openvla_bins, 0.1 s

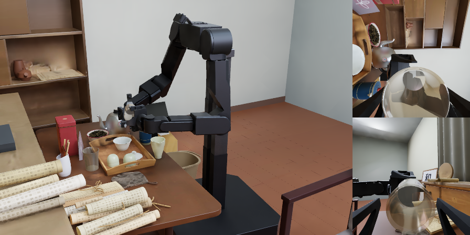R -223 -33 1822, 16 -14 -98, -98 7 -17, 84. L -214 -14 1759, -59 -27 76, -1 -94 -34, 73. Base. Camera 838, 0 -94 -34

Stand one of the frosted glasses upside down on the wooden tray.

129 130 125 128 128 128 218 128 128 128 128 128 128 149 128 128 128
